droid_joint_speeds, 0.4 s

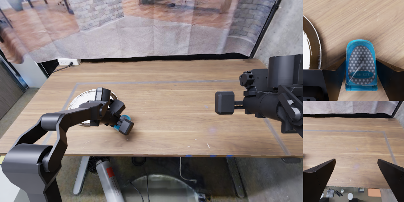R joints 1 70 73 -44 0 0, 351 -245 271, 76 1 -65, 2 -100 0, 86. L joints -4 115 72 -20 16 27, 455 171 15, 42 -30 -86, -57 -82 0, 48. Camera 15 16 625, 69 1 -73, 0 -100 -2

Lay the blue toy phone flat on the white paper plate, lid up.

[0.00, 0.00, 0.00, 0.00, 0.00, 0.00, 0.00, 0.06, -0.12, 0.30, -0.42, -0.03, -0.05, 0.94]
